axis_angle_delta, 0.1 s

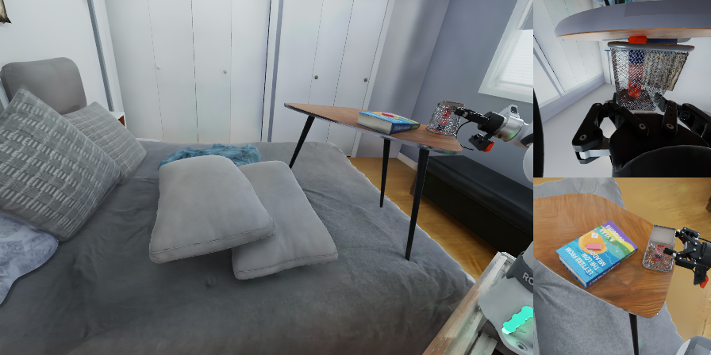R 586 440 104, -50 84 22, -85 -52 3, 80. Camera -651 74 271, 57 69 -45, 79 -60 8

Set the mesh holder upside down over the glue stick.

position: -0.2 0.2 -0.8; rotation: -0.52 -0.71 0.48 2.2; gripper: 4.0
